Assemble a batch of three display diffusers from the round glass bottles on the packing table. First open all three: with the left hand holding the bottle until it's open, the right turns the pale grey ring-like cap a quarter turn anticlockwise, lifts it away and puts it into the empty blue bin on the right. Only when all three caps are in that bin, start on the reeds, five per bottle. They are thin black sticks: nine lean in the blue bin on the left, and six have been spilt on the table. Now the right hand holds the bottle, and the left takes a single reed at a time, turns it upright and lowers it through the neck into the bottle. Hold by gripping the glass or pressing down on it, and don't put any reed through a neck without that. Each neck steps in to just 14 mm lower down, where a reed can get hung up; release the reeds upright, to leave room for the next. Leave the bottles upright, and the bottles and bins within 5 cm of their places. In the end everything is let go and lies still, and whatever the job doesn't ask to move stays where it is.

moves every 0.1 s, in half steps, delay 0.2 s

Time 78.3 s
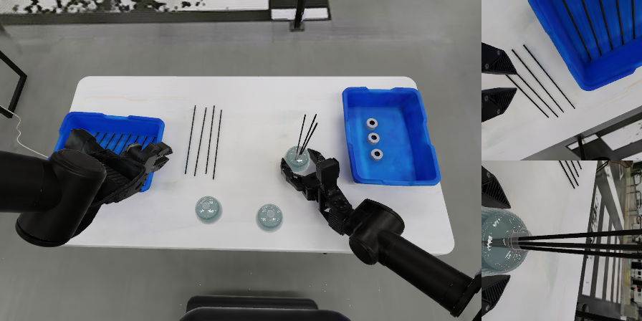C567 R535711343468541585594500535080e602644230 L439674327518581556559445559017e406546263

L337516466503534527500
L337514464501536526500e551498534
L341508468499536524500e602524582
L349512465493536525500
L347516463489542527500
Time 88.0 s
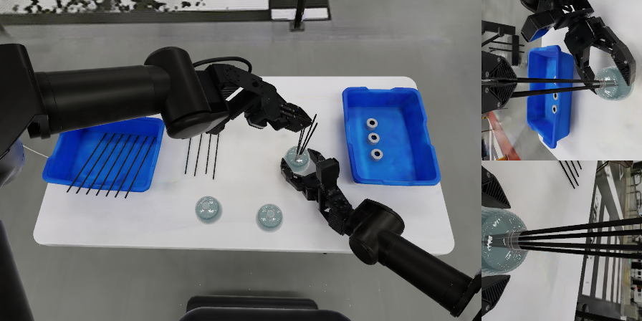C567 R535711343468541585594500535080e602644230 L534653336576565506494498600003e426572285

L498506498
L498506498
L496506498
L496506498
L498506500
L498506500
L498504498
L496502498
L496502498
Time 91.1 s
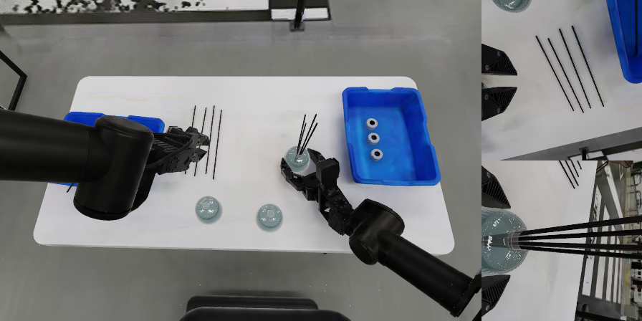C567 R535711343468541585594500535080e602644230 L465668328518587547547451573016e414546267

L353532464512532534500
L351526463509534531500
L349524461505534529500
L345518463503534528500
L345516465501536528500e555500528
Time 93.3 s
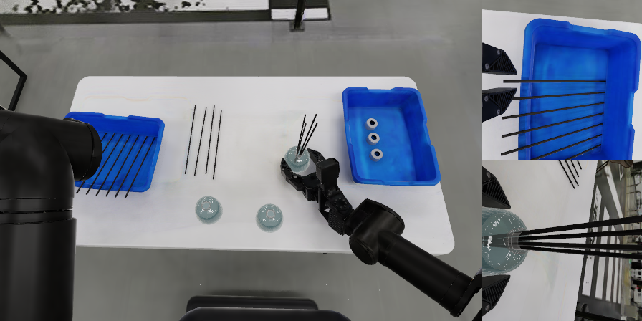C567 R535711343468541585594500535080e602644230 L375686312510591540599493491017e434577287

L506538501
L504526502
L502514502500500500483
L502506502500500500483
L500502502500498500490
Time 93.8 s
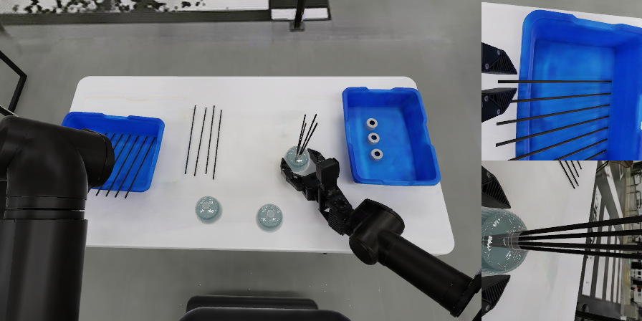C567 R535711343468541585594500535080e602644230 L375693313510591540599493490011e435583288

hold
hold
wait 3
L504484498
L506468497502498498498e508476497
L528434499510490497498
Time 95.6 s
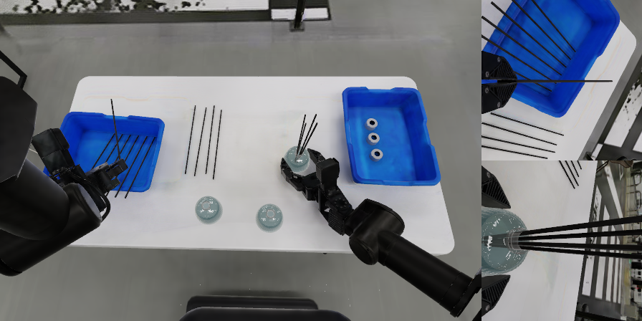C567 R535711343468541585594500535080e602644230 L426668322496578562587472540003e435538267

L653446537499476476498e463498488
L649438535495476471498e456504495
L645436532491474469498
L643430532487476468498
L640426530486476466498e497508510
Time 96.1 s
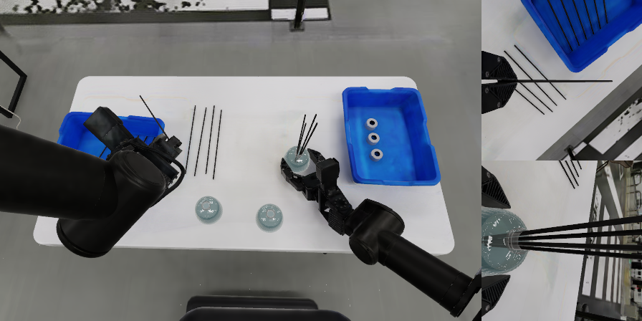C567 R535711343468541585594500535080e602644230 L461656329498583556566459563003e428535263

L632420529480474462498e489514513
L628418526477474457498
L617418529475476455498
L606424526471476454498
L588434524467478454498
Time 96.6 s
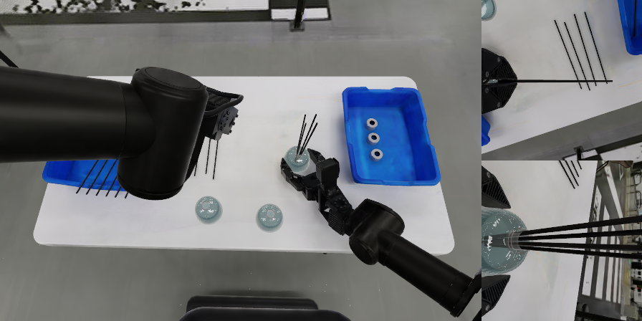C567 R535711343468541585594500535080e602644230 L494637334517591539534458584003e427538265

L580442523467480452498
L564460521467480452498
L559474517467482454498
L557496512465484454498
L561508509465486454498
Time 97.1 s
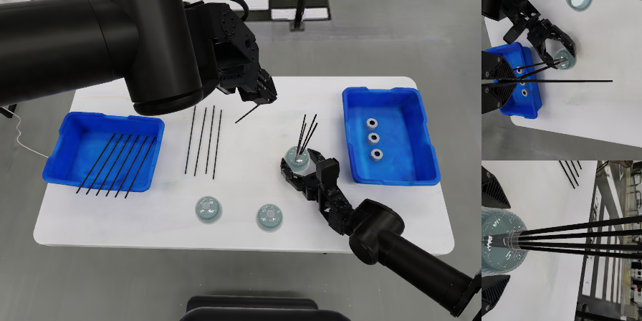C567 R535711343468541585594500535080e602644230 L514625337549585517504479598003e425546272

L558522504473490467498
L556524502482494478498
L544518501491498489498
L526514503496498496498
L512504501
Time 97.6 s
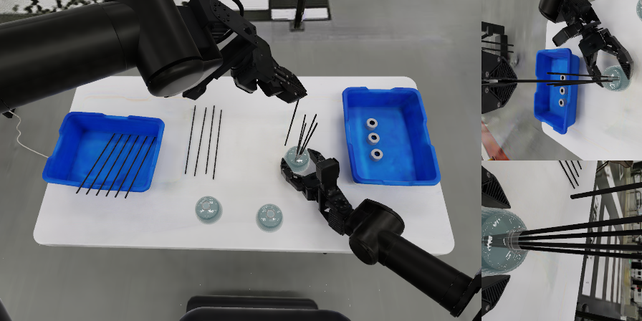C567 R535711343468541585594500535080e602644230 L529628338570571504494500600003e425558279

L504504500
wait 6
L502502500
L506504501
L516510500
L522512500
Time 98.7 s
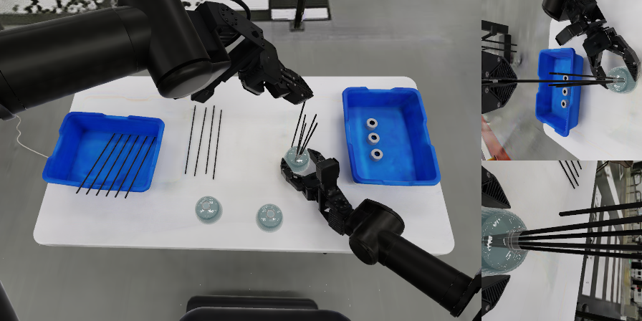C567 R535711343468541585594500535080e602644230 L531629338570571505493500600003e427559281

L526514499
L526512501
L518520500
L508526501
L502534500
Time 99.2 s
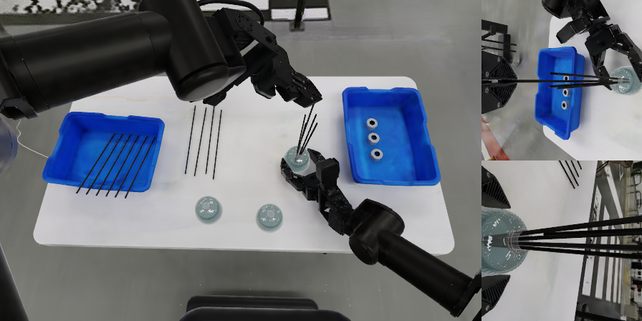C567 R535711343468541585594500535080e602644230 L537633338571571505493500600003e431561282

L500536500
L498536498
L498534496e493526509
L498532496e493526509
L498528496
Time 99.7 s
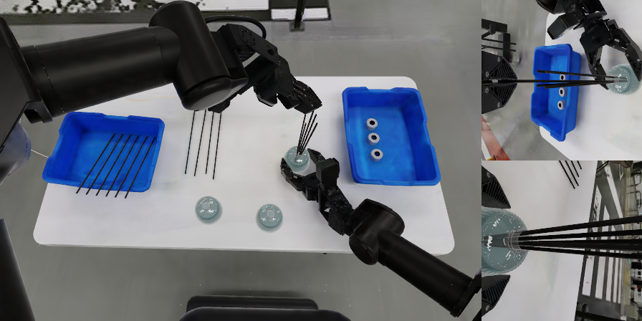C567 R535711343468541585594500535080e602644230 L537640339570571506493499600003e432566284

L498528498
L498528498
L498524498
L498518498
L498510498
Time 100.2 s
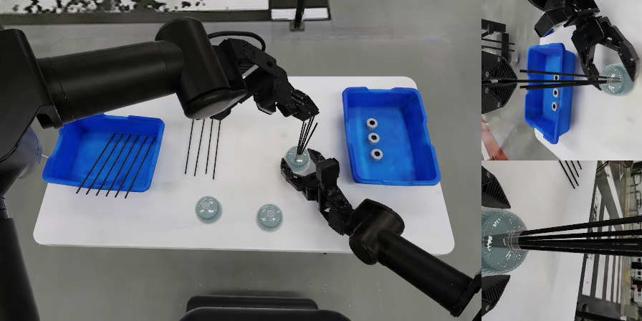C567 R535711343468541585594500535080e602644230 L537647339571571505493500600003e431570285

L498506498
hold
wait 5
L500500500500500500514
L500498500500500500509
L490486501496498498506
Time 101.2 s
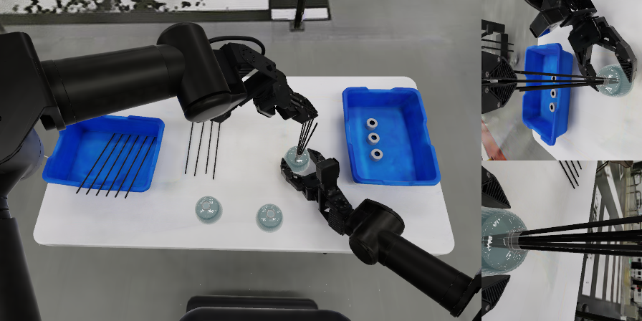C567 R535711343468541585594500535080e602644230 L537648338570571505493500600005e430570285

L478474500490496497500
L460466502471482491500
L451464503455470485500
R500500498498500500524 L445480510444462482500
R500500498498500500524 L449494508438458479500
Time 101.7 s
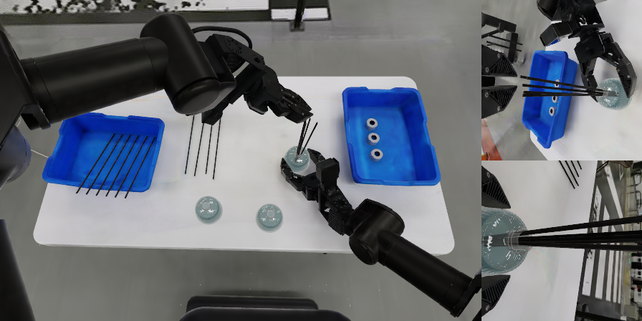C567 R535711343468541585594500535080e602644230 L530643338575567500482520596011e426571285

R500496502500500500521 L451506509436454479500
R499482510504500502510 L451512511438452479500
R504468496 L455518507440450479500
R510456485 L455522505440450479500
R519432460 L458524499440450479500
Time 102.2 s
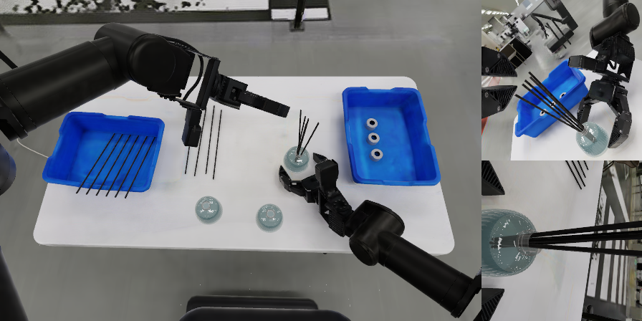C567 R535712341468544584594500535104e605641228 L518643339587550501458572555011e414580282

R523412442 L458528497442450479500
R524404428 L458532497444448480500
R519406424 L460536494442446481500
R496430411504496502500 L463538490444446482505
R477450403504494502500 L463538488446446482505
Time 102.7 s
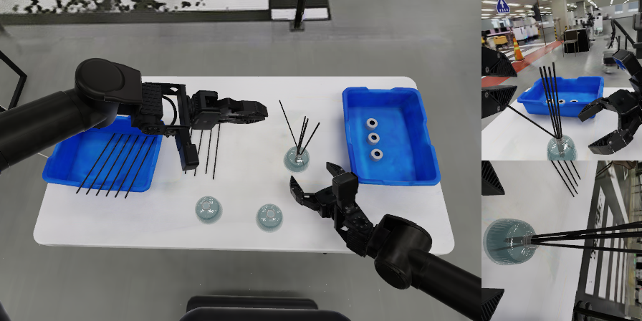C567 R541696324469544584594500535104e616630220 L507649341590538522463592489011e398590275

R458476393502494502500 L465538486445444484500e455508457
R451488394502494502500e504494462 L467538486445444484500e464502464
R445496393502492504500e500504462 L468536482449444486500
R449494398502494504500 L465536486449442486500
R451494398502494504500 L472534485451442489500
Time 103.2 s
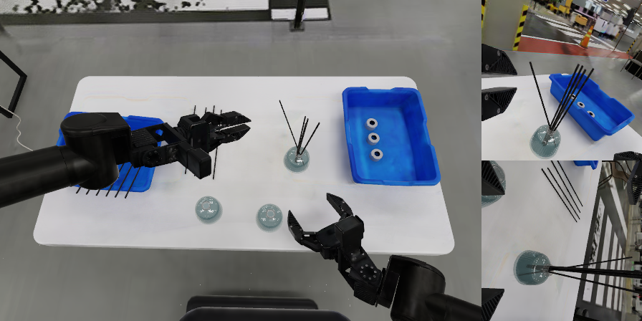C567 R533692297464543583591499540104e621622211 L497659340576543549499576435015e387594265

R449494398500494504500 L471534489453442491500
R460494423 L473532487457444491500
R469492450502496504500 L473532489458446493500
R484490482 L475534489458448493500
R494490499 L475534493460448496500
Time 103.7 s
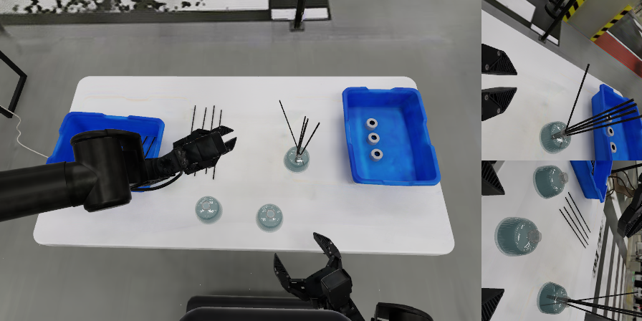C567 R523693275460543581589499545104e621624205 L487671337549563560546540420015e387595265

R499486508 L468540494460444498500
R499486510 L468542494458442497500
R499490508 L465550492456438499500
R499490508 L465554492454436501500e539506530
R499490508 L467568486451436503500e545510533
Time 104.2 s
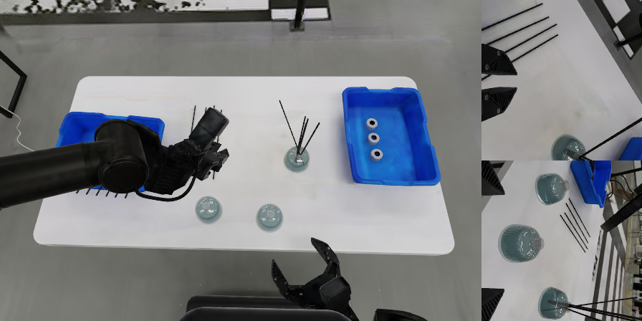C567 R523693274459543581589500545104e620624204 L479682332522585548583510445015e394597272

R499490508 L463580488453436505500
R499492506 L471588493463450506500
R500496504 L478590498473464505500
L488562503485482504500
L489536505496492504500
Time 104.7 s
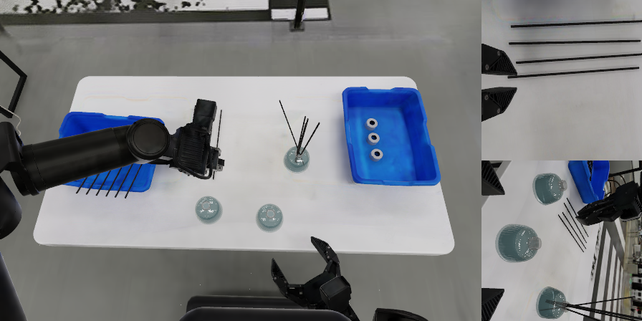C567 R522692275459542581589500545104e620624204 L473702328503598519599499488015e404602278

L497514506
L498506502
hold
hold
hold
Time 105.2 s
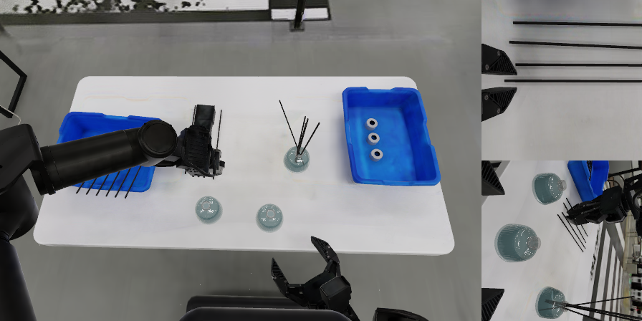C567 R522692275459542581589500545104e619626204 L472706329501598517600500491015e407606279

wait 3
R495512511 L500506502
R489524523 L500512500
R477550548 L500526496
R469568565 L499538494
R468560571 L499534494
R471548565 L498524496
R473536557 L500512500
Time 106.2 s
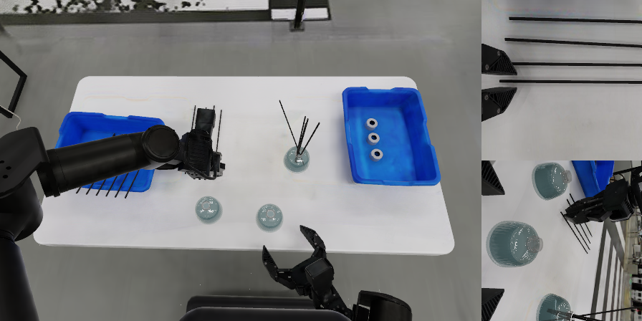C567 R516704287459542581589500545104e613636207 L472712328501598517600500491015e408608279

R476530552 L500508500
R484520538 L502506500498500500496
R489514527 L502504498
R495508511498500500460 L500502498500502500486
R498504504498500500460 L498500498500502500487
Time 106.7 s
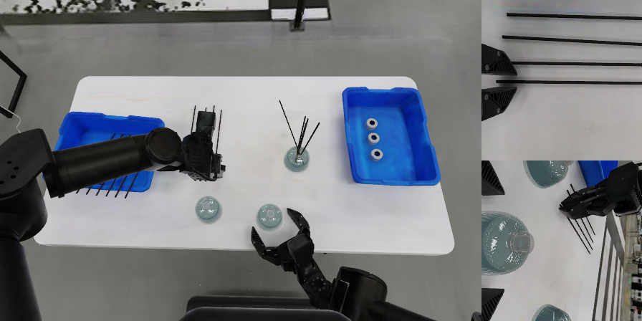C567 R511710298459542581589500545104e606645211 L472714329501599517600500492013e409609279

R500502500500500500462 L498502496500500500493
R500502498500500500478e497504492 L499502494
R498502498500500500481 L498484496
R498504498498500500481 L498466498500504500500
R498504498498500500481 L491426509510520501498
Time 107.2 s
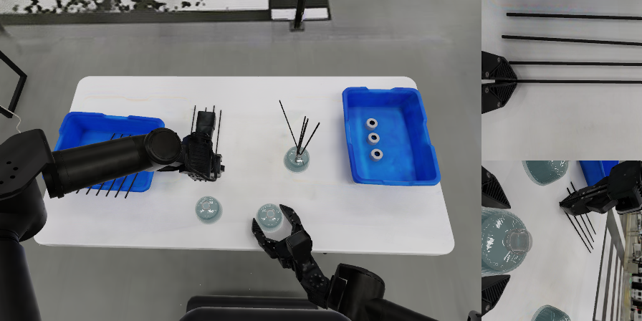C567 R511711299460542581590500544080e604646211 L472713328501599517600500492003e407607279

R500504498 L480396514518536504498
R500504496 L463408528531552510498
R500504496 L453434539541564515498
R500504496 L446464536538564522498e459460473
R500506496 L449474541540558525498e465468474
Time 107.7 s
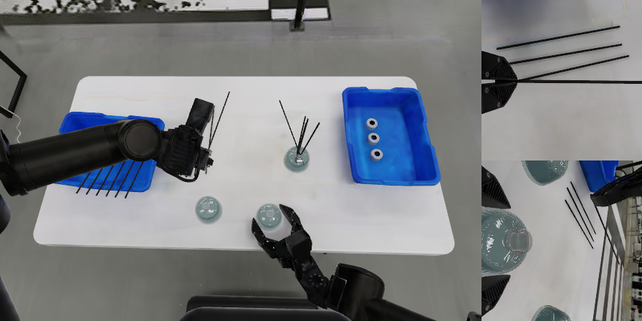C567 R511711299460542581590500544080e604646211 L464694335504593537590513458003e399598275

R500506496 L455480545540554525498
R500504498 L457484544537550526498
R500504498 L463478546537548526498
R500504496 L469474547539546527498
R500506496 L475466547541544529498
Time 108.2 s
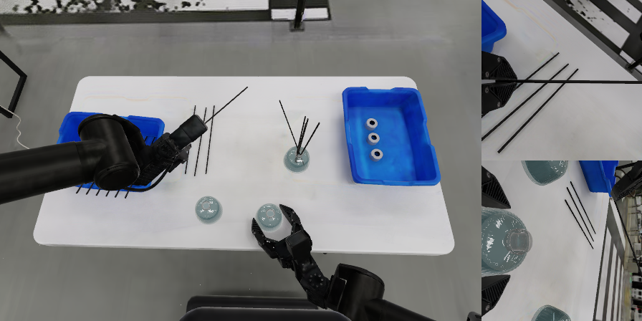C567 R511711299460542581590500544080e604646211 L452688349510574566554552434003e390592268

R498504498 L481462546541544529498
R500504498 L491448545547548531498
R500506496 L493440544551548534498
R500506496 L502432532551546534498
R500504496 L509424527552546536498
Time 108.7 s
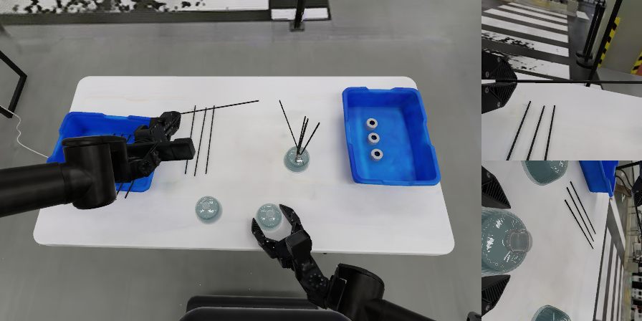C567 R511711299460542581590500544080e604646211 L450674363528544585507588452003e385589264

R500504496 L525416511554546536498
R500504496 L532412500557546534498
R500504496 L549412477555546534498
R500504496 L552414464555544534498
R500504498 L567416437557546534498
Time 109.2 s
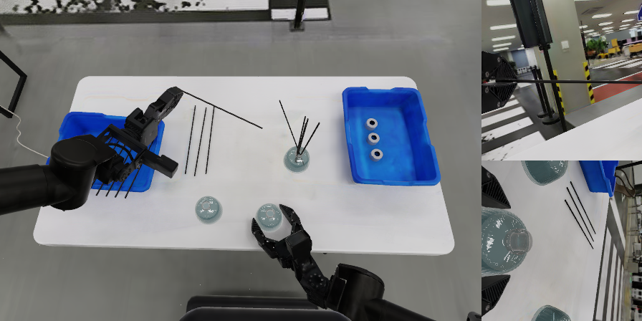C567 R511711299460542581590500544080e604646211 L458651364556514582466594507003e384583262

R500504498 L571422421557546534498
R500504498 L578434400555546534498
R500504498 L577442390553546534498
R500504498 L576460380549542532498
R500504498 L572468377547540529498e511462495
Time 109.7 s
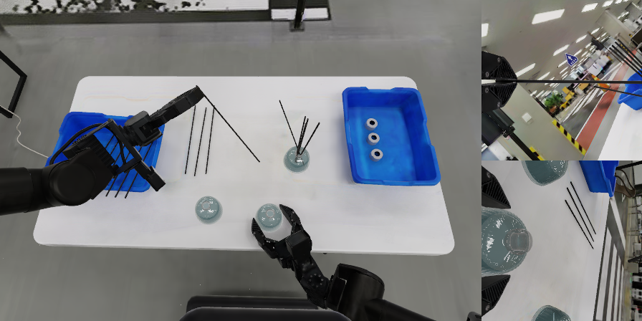C567 R511711299460542581590500544080e604646211 L478632342585500553458561567003e386573261

R500504498 L569488369541538527498e514466500
R500504498 L565494372541536527498
L569510371537534526498
L568518379536532524498
L562524410526526517498e532490524
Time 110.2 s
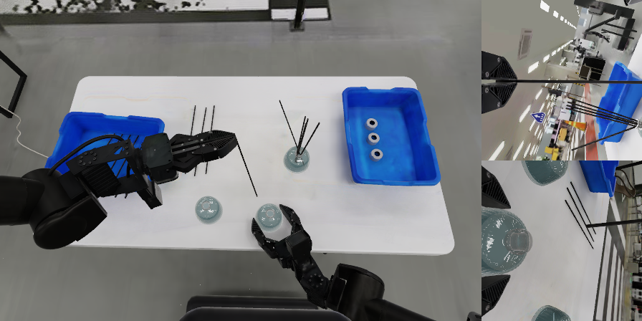C567 R511711299460542581590500544080e604646211 L497629308597509523476518596003e392564263

L559524440519518512498e527502525
L546516469511510507498
L532508485506506503498
L515504496
L504502500
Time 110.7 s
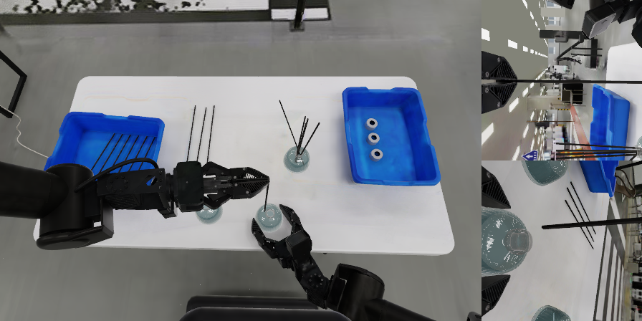C567 R511711299460542581590500544080e604646211 L509634294598517510490500599003e399561268

hold
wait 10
L502504498
L506506499
L510514497
L512520497
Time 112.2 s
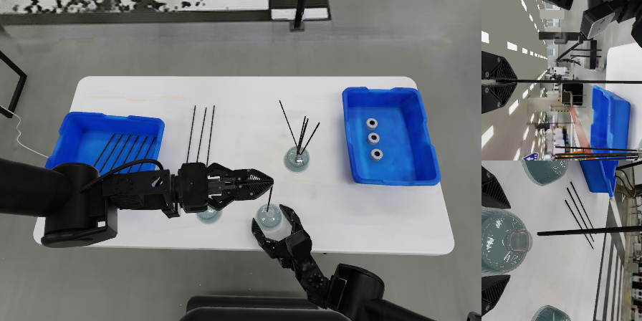C567 R511711299460542581590500544080e604646211 L510635294598517510490500599003e401563270

L508526499
L504528500
L502528500
L502524500
L504522498
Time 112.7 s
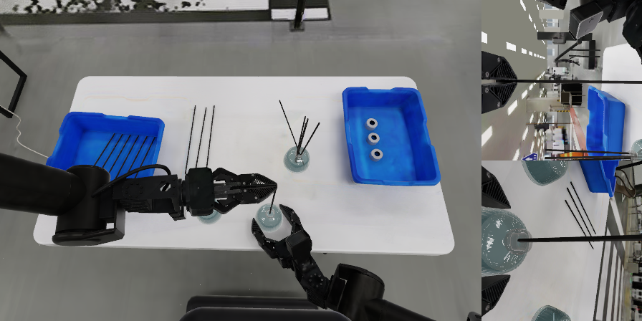C567 R511711299460542581590500544080e604646211 L512641294598517510490500600003e402567274

L509522495500500502498
L513522489502500502498
L514522485
L509526489
L505528494500500502498
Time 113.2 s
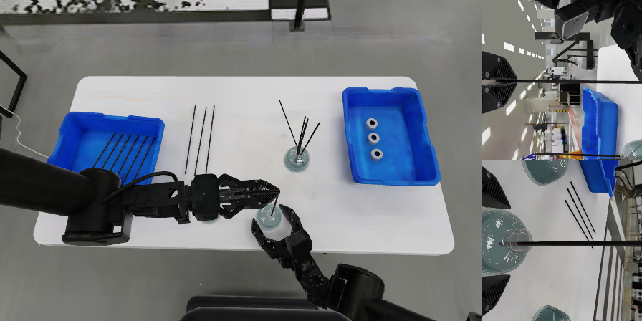C567 R511711299460542581590500544080e604646211 L514647292598518510490499599003e404572276

L502530496
L500530498e494530503
L500522500e492526501
L500514500
L500506498
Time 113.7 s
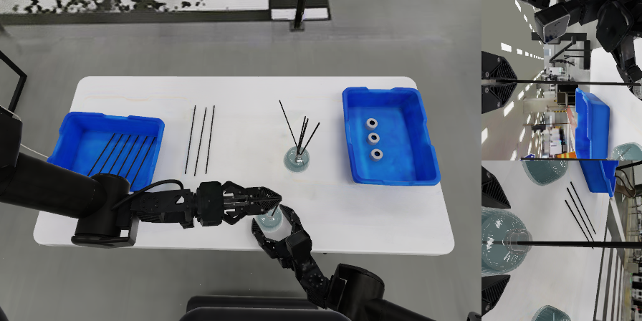C567 R511711299460542581590500544080e604646211 L515654291598519510490499599003e405577278

hold
hold
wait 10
L500498500500500500514
L500498500500500500509
L490486503498500500507
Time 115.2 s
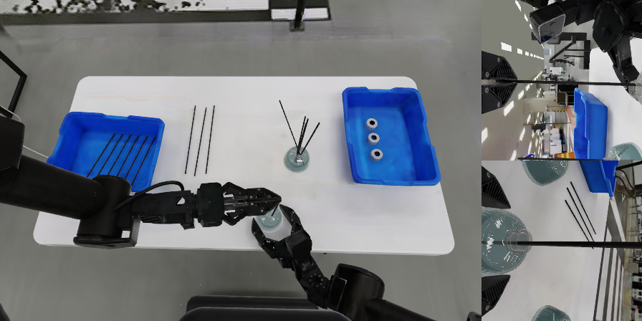C567 R511711299460542581590500544080e604646211 L515654291598519510490498599004e404578278

L479474506494498499500
L462472516476494499500
L451476523462492498500
L448490534452486497500
L449504539444482496500
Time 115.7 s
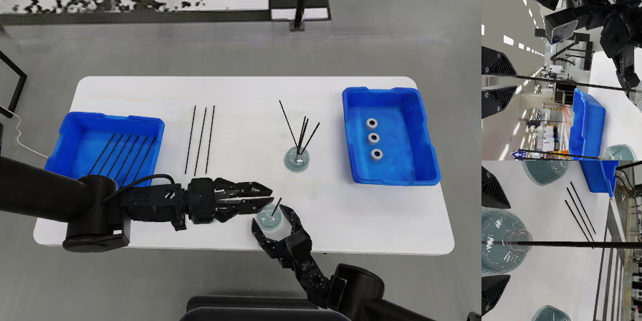C567 R511711299460542581590500544080e604646211 L508650294597520510487515598011e400574274

L451518539436478493500
L453524543435474489500e463510472
L457530544433470487500e462522476
L458532550433466485500
L460534548436464483500
